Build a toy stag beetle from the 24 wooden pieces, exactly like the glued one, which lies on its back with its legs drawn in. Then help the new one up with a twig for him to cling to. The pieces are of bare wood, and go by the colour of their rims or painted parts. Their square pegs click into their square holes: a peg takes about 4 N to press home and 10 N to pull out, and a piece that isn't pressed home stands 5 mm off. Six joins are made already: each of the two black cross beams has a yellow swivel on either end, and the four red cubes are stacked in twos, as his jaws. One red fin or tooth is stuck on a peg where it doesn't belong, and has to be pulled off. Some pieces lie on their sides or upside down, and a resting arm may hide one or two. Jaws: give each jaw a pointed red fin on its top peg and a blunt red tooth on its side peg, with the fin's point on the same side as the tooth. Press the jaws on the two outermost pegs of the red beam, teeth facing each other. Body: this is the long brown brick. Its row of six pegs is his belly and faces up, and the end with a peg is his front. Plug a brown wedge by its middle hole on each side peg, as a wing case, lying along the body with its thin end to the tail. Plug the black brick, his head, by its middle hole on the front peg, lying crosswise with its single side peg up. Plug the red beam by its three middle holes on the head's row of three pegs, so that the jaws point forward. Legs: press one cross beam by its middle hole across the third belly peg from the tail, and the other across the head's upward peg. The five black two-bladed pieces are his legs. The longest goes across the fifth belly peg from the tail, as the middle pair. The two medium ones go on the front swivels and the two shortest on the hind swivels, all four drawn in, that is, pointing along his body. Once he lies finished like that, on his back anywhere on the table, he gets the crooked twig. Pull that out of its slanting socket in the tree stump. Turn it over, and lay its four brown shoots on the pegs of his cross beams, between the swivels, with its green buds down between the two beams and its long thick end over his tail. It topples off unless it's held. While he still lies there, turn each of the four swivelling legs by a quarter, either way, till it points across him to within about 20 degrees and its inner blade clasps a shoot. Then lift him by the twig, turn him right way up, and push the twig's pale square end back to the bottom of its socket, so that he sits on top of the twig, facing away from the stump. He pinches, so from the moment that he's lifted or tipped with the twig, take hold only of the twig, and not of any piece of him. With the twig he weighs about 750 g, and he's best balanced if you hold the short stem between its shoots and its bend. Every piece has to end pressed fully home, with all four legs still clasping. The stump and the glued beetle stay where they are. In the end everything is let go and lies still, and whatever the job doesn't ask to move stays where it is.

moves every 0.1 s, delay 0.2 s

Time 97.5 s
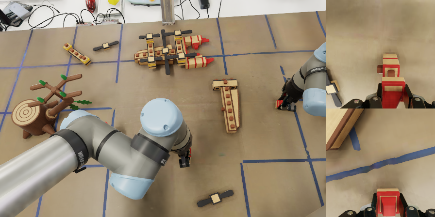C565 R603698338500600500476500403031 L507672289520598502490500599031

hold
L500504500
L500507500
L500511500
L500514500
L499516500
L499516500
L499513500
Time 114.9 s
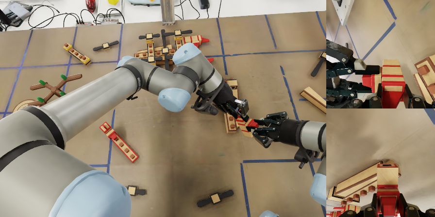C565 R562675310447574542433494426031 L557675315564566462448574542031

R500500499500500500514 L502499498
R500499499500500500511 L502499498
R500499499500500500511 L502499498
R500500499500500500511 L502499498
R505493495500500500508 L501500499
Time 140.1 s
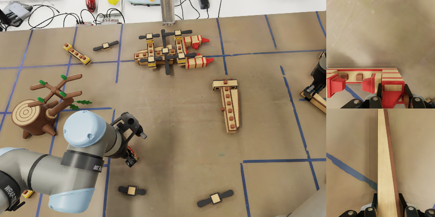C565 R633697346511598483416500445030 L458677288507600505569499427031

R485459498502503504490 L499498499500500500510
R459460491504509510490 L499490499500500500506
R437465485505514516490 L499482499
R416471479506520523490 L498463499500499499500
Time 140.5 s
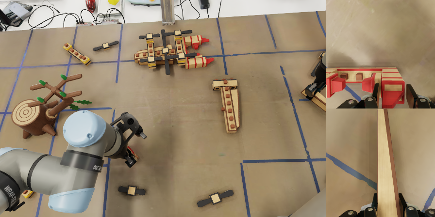C565 R631691345509598484415499447030 L457677288507600505569499427041

R402476476505525528490 L498445500500498497500
R395478474504528533490 L514432505499495493500
R391478473503531536490 L530424510497492488500
R390478473501532538490 L557436518495489484500
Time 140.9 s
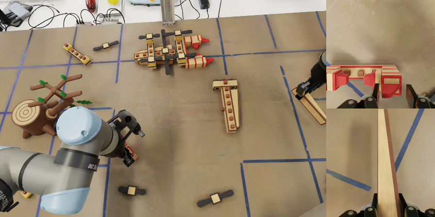C565 R611684340487598489409483462030 L457668288508600505569498428041

R391478473499532539490 L580449525494487481500
R392478473497529538490 L598466530492486478500
R394478473496527536490 L608478533490485476500
R405480476495522531490 L614487535489484475500
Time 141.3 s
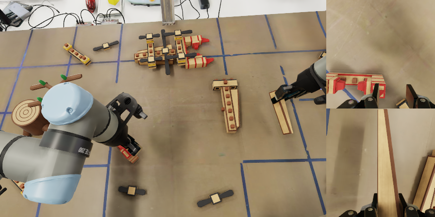C565 R584680333455589497412455486030 L471654292522598502575485435041

R414482478495518527490 L617492536488484474500
R430485482496513520490 L618496536487484475500
R443488485497509515490 L619499536486485475500
R462491490498506509490 L617504536486486477500
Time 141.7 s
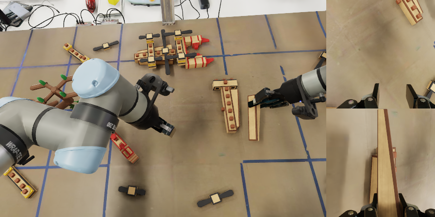C565 R562676327434575504425433503030 L499651301542591498577464448041

R476494494499503506490 L616508535486487478500
R487496497500502503490 L602518531487489481500
R493498499 L589527526489491484500
R496498499 L563533518491494488500
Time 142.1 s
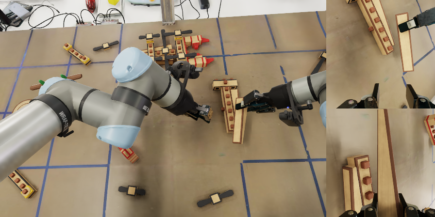C565 R553674325428569506431428508030 L526653310559581494573444462041

R498499500 L542537512493496491500
L524528506496497494500
L513519503498498496500
L506510502
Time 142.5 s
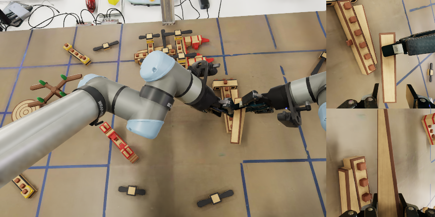C565 R552674325428569506432428508030 L541661314567574491569434470041

L503505500
L502502500
hold
hold
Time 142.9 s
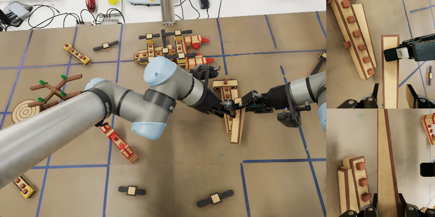C565 R552673325428569507432428508030 L542663315568573492568433471041

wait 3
L503504500500500501500
L507508499499499502500
L515517499499499503500
L522524498500498503500
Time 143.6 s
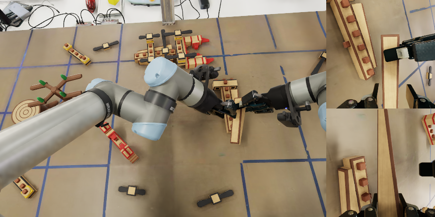C565 R552673325428569507431428508030 L543664314568573492568433471041

L524526498500498503500
L524527498
L520523498
L517518499
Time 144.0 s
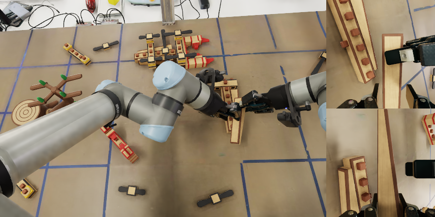C565 R552673325428569506431428508030 L548669314566574492570434473041

L511512500
L507507500
L504504500
L502502501
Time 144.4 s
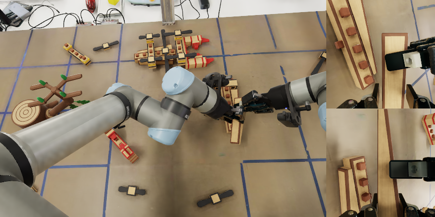C565 R552674325428569506431428508030 L552674313566575493571435473041

hold
hold
hold
hold
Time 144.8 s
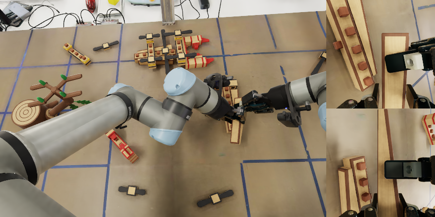C565 R552674325428569506432428508030 L552674314566575493571435473041

L500499500500500500460
L499500500500501500460
L499500500500500500460
L499500499
L500500499500500500468
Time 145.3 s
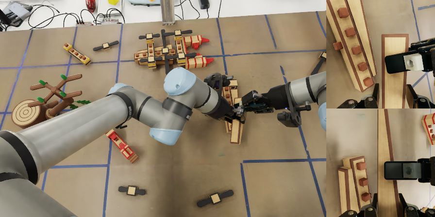C565 R552674325428569507432428508030 L552674314566575493571435473032

L500500499500500500468
L500500499500500500468
hold
R500500500500500500514
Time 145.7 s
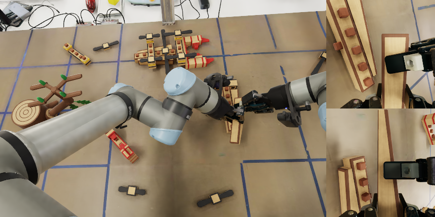C565 R552674325428569506432428508030 L552674314566575493571435473032

R500500500500500500511
R500500500500500500511
R500500500500500500511
R506494499500500500508
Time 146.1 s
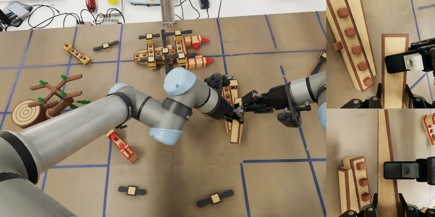C565 R552674325428569506432428508032 L552674314566575493571435473032

R513487499
R520476501500499491500 L494493501
R526466504500498482500 L488487502
R516468513500495466500 L471483501500500503490
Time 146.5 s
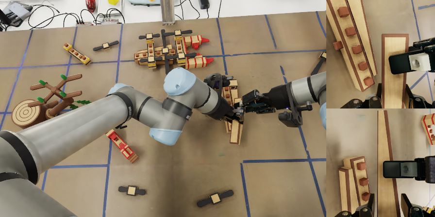C565 R554672325428569506431428508040 L552674313566575493571435473032

R504473521499494453500 L456481500501500507490
R492485529499492443500 L434480497502500514490
R484494535499491438500 L416480495503500520490
R481510537500493446500 L402480493503500526490
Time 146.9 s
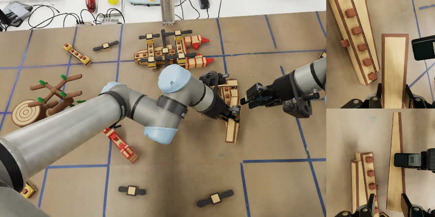C565 R557666327451587502413451505040 L545670314563577493573438473032

R480524536500494456500 L393480492504500530490
R482530529501496471500 L388480491504500534490
R485533522501498482500 L386480491504500535490
R490525514500499491500 L386479491504500535490
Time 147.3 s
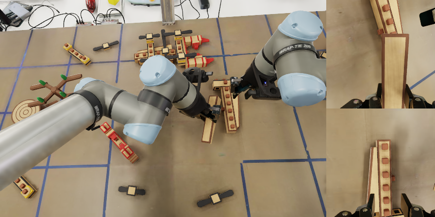C565 R553669336492600499400492500040 L521666312545589495585456471032

R494517508500499495500 L387479491504500534490
R497510504 L397480491503500529490
R498505502 L407482492503500525490
R499502501 L425485494502500518490
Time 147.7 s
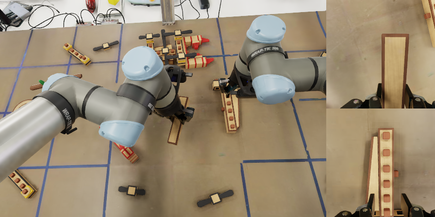C565 R551675339500600500400500499040 L494661310517598499594483470032

L439488495501500514490
L459492497501500509490
L475495498500500505490
L486497499
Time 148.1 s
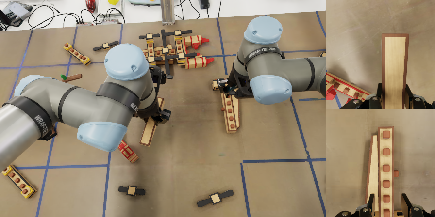C565 R551675339501600500400501498040 L477657309502600500595498470032

L493499499
L497499500
hold
hold
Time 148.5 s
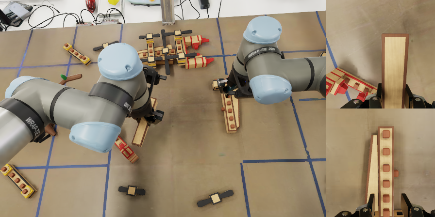C565 R551675339501600500400501498040 L474657308500600500595500470032

hold
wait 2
R500506500500500500482
R500512500500500500482
R500524500500500500482
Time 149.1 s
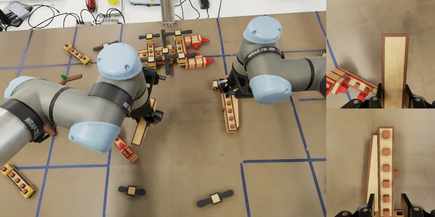C565 R551675339501600500400501498040 L473657308500600500595500470032

R500535500
R500538500500500500495
R500538500
R500533500
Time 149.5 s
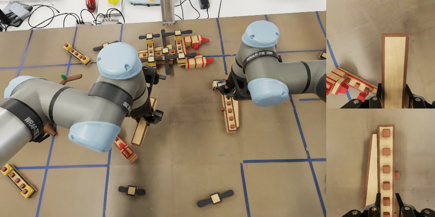C565 R551681339501600500400501498022 L474657308500600500595500470032

R500527500
R500519499
R500512499
R500507499
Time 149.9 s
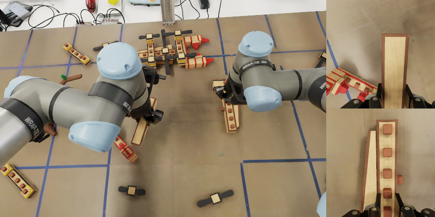C565 R551688339501600500400501498022 L474657308500600500595500470032

R500504500
R500503500
hold
hold
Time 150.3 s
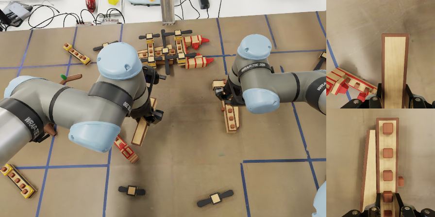C565 R551690339501600500400501498022 L474657308500600500595500470032

hold
hold
R500499500500501500478
R500499500500501500478
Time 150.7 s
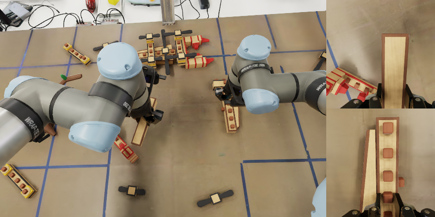C565 R551690339501600500400501498022 L474657308500600500595500470032

R500499500500501500478
hold
R500499500500500500487
R500499500500500500487
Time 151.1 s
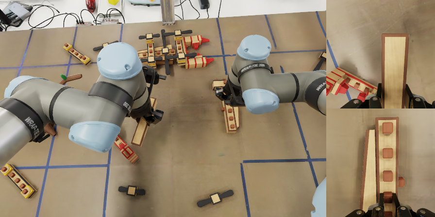C565 R551690339501600500400501499014 L474657308500600500595500470032

R500499500500499500487
hold
R500491500 L510504502500498495490
R500484500 L521508505500496490490
R494471497500500505490 L540514509499491477490
R488462494501500510490 L554518513497487466490
R470464483500501524490 L564520515495483456490
